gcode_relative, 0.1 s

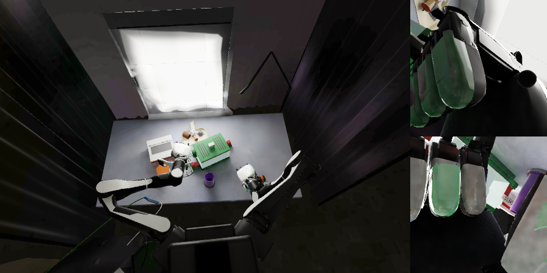R 265 -237 61, -7 38 -92, -98 -20 0, 52, tips 47 110 72, 48 33 75, 23 73 8, 36 71 -7, 49 71 -22. L 383 114 176, 10 -25 -96, 98 -12 13, 47, tips 26 -110 77, 27 -35 81, 18 -73 13, 35 -70 1, 50 -70 -13. Camera -133 8 1280, 51 -2 -86, -9 -100 -2

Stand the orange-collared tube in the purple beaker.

T1 G91 G1 X0.0 Y0.0 Z0.0 A0.0 B0.0 C0.0 S58.9
T2 G91 G1 X-2.3 Y0.5 Z2.6 A0.7 B0.7 C-1.0 S53.3
